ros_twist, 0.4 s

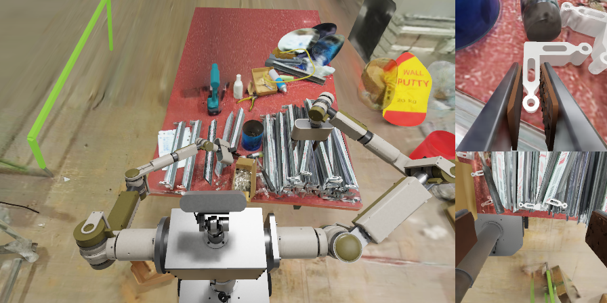R 433 -375 373, 1 0 -100, -2 -100 0, 84. L 596 -99 29, 14 -69 -71, -98 -19 0, 12. Camera -173 -36 1279, 54 0 -84, -1 -100 -1

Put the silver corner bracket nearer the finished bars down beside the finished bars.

right_twist: {linear: {x: 0.000, y: 0.000, z: 0.000}, angular: {x: 0.00, y: 0.00, z: 0.00}}
right_gripper: {position: 0.084}
left_twist: {linear: {x: -0.004, y: 0.001, z: 0.026}, angular: {x: 0.00, y: 0.00, z: 0.00}}
left_gripper: {position: 0.000}
